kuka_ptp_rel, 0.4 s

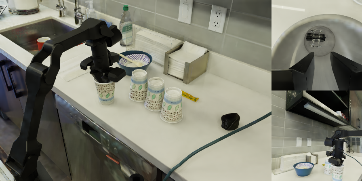R joints 14 117 119 -87 1 0, 391 97 84, 8 1 -100, 24 -97 1, 19. Camera -76 -648 659, 53 63 -57, 76 -64 0

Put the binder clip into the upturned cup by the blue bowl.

PTP_REL {A1 -0.02, A2 -7.29, A3 2.40, A4 1.16, A5 0.07, A6 0.10}
GRIP(20.0)
